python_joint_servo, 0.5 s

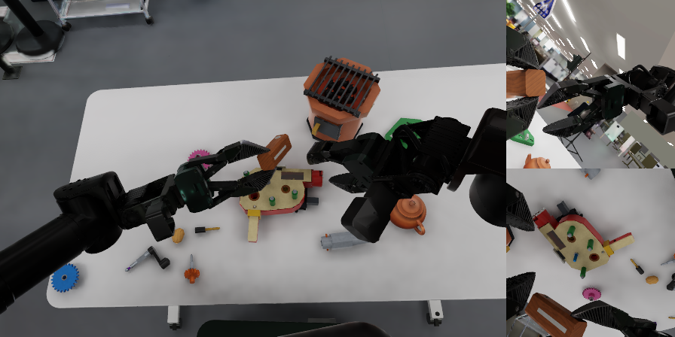R joints -81 -61 91 -121 11 3 47, 451 -66 203, 30 49 -82, 42 70 57, 51. L joints -51 53 -82 -83 10 -52 3, 451 31 252, 30 -95 12, -64 -29 -71, 32. Camera 155 -3 854, 42 9 -90, 3 -100 -9
right.servo_j([-1.422, -1.063, 1.584, -2.120, 0.201, 0.045, 0.820])
right.gripper.move(0.051)
left.servo_j([-0.897, 0.934, -1.430, -1.446, 0.181, -0.909, 0.047])
left.gripper.move(0.032)

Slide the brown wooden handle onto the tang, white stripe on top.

right.servo_j([-1.372, -1.147, 1.484, -2.084, -0.114, -0.006, 0.650])
right.gripper.move(0.053)
left.gripper.move(0.000)
